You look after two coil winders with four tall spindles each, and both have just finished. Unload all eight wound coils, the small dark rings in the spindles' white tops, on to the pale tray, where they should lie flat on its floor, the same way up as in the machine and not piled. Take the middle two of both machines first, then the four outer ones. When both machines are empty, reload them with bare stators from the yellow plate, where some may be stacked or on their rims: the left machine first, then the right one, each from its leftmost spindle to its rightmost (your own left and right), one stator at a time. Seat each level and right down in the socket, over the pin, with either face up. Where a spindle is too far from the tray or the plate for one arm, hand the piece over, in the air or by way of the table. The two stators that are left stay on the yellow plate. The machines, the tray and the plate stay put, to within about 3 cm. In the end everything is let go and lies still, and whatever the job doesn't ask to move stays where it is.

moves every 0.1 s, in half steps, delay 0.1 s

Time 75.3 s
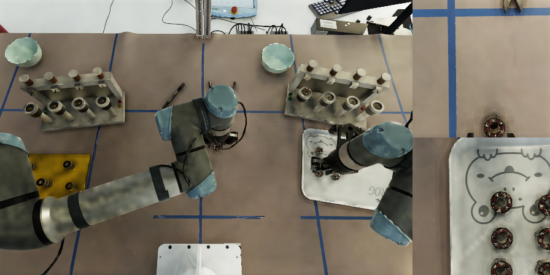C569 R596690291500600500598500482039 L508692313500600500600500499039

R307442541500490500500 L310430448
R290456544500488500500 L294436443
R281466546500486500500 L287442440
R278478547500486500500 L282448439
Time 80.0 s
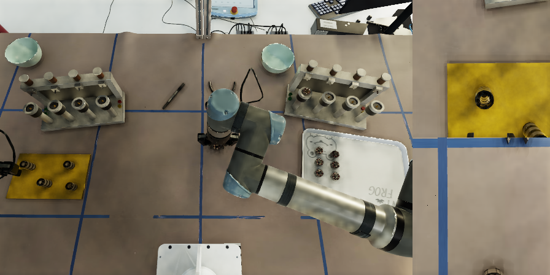C569 R511699315500600500600500499033 L346682286500600500600500499039

R500502500500500500473 L495510514
R498502499500500500475 L498504506
R500502500500500500475 L499502504
R500502500500500500475
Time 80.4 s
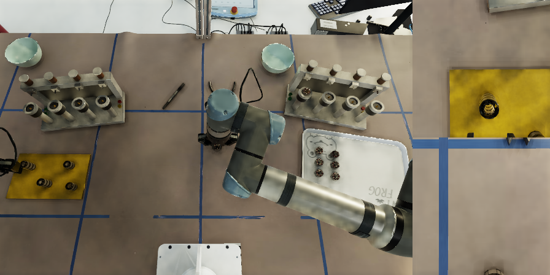C569 R511699315500600500600500500025 L345684288500600500600500499039

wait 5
R501490498
R501478498
R508450496
R515422494
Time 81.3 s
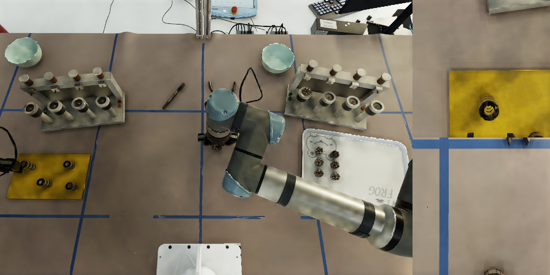C569 R511698315500600500600500500025 L345684288500600500600500499039

R549402482500504500490
R582388472
R624396454500508500490
R655408442500510500490
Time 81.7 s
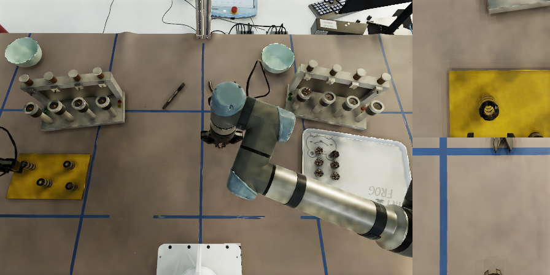C569 R515688313500600500600500499025 L345684288500600500600500499039

R679426430500512500490
R694442424500512500490
R702458420500514500490
R703472419500514500490
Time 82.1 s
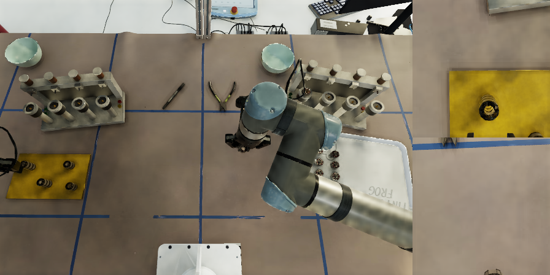C569 R535679305500600500600500495025 L345684288500600500600500499039

R706486418500514500490
R704498417500514503490
R704512417500514503490
R704522417500514503490
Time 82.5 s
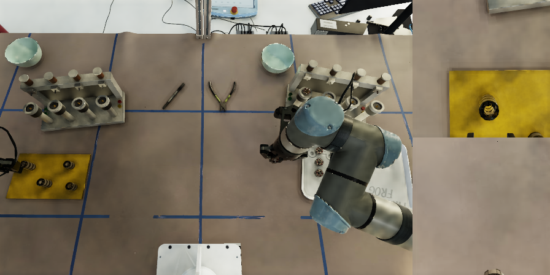C569 R559677296501600500599499489025 L345684288500600500600500499039

R700538419500512500490
R696550421500512500490
R669564430500508500490
R643574441500506500490
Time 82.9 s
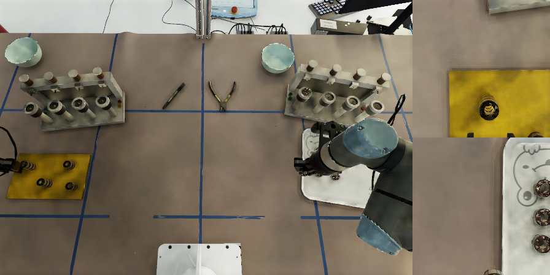C569 R583682286500600500599500484025 L345684288500600500600500499039

R603576458
R569576472
R541566483
R522556491
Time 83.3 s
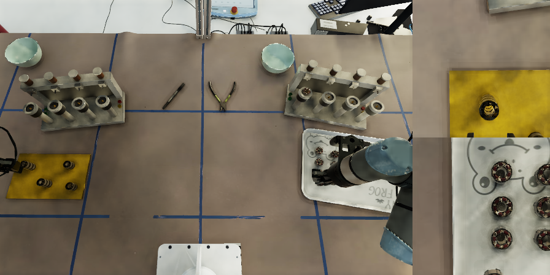C569 R597691281500600500598500483025 L345684288500600500600500499039

R511542496
R507532498
R503520500500502500514
R500510500500500500514
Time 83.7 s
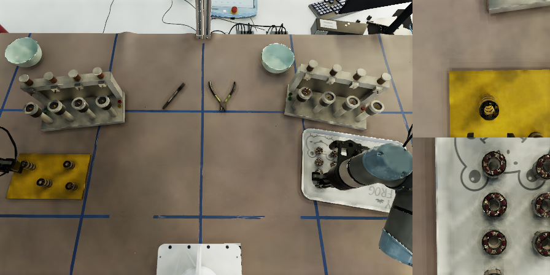C569 R599697280500600500598500482025 L345684288500600500600500499039

R500504500500500500514
R500502500500500500514
R500500500500500500512
hold
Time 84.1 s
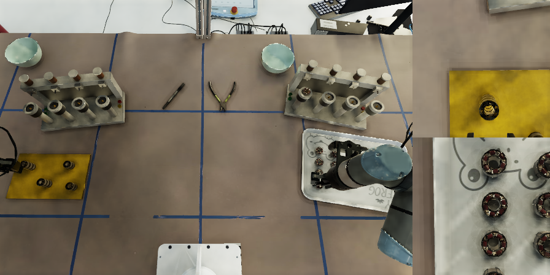C569 R599698280500600500598500482039 L345684288500600500600500499039

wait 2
R500486500
R500474500
R497450513
R497430528
R488414569
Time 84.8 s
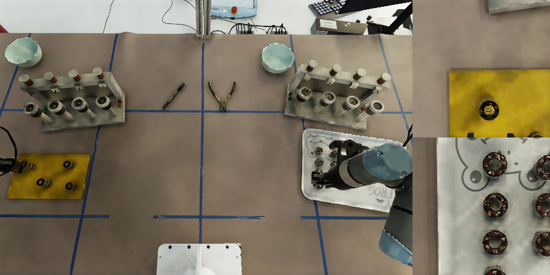C569 R599695280500600500598500482039 L345684288500600500600500499039

R481404604500502500500
R472402639
R468404664500504500500
R464408682
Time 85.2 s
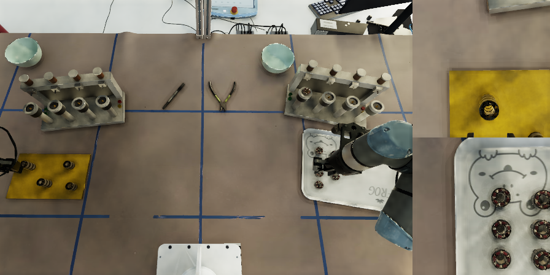C569 R597685291500600500598500482039 L345684288500600500600500499039

R465414690500504500500
R463418696499504502500
R464418699499504502500
R465422694
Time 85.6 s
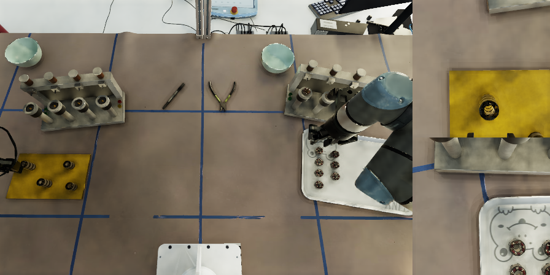C569 R592675313500600500598500481039 L345684288500600500600500499039

R465424687500504500500
R471434664
R475442642
R480456608
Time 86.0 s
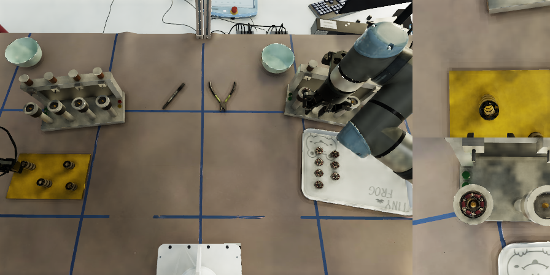C569 R588666335500600500598500479039 L345684288500600500600500499039

R485466582
R492476554
R496486532
R498492519
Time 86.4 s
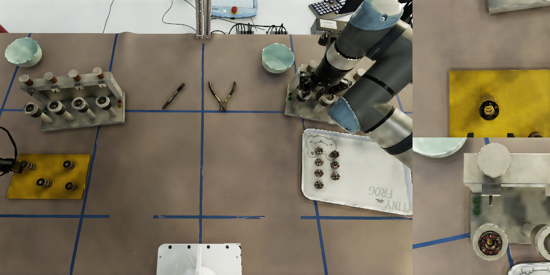C569 R586662346500600500598500479039 L345684288500600500600500499039

R500496510
R501496506
hold
hold
